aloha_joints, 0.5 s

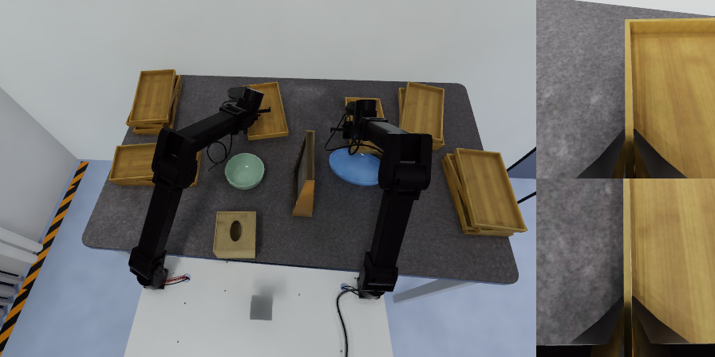R joints 0 125 86 -13 1 1, 545 -303 33, 61 -1 -79, -2 -100 0, 5. L joints -27 136 111 -17 -27 -25, 589 88 83, 78 11 -62, 16 -99 3, 5. Camera -135 -31 834, 50 3 -86, 4 -100 -1
[-0.472, 2.381, 1.943, -0.300, -0.477, -0.439, 0.06, -0.006, 2.174, 1.495, -0.221, 0.010, 0.015, 0.06]

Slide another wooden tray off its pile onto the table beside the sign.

[-0.474, 2.622, 2.155, -0.165, -0.376, -0.255, 0.00, -0.019, 2.201, 1.464, -0.104, 0.004, 0.005, 0.00]
